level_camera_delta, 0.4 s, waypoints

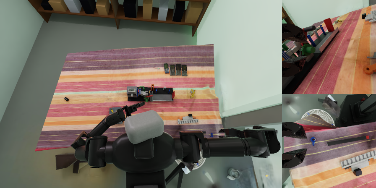R 632 1181 15, -27 96 5, 17 0 99, 26. L -3 1190 284, 66 57 49, -66 75 1, 36. Camera 1286, -1 96 30, 100 2 0

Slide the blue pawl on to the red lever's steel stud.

R480575503500503500501 L500500500500500500501
